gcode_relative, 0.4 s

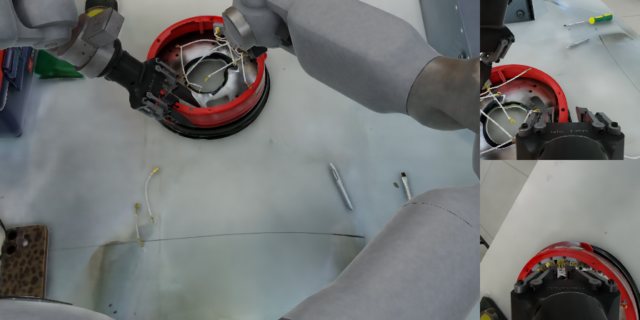R 639 -172 75, 47 15 -87, -70 -54 -47, 13. L 489 -94 67, -15 -69 -71, -98 21 0, 38. Camera 9 -194 904, 42 2 -91, 1 -100 -2

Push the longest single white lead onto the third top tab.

T1 G91 G1 X-13.4 Y5.9 Z38.8 A-7.2 B5.0 C3.9 S30.3
T2 G91 G1 X0.9 Y0.0 Z44.0 A0.3 B-0.4 C0.1 S50.3
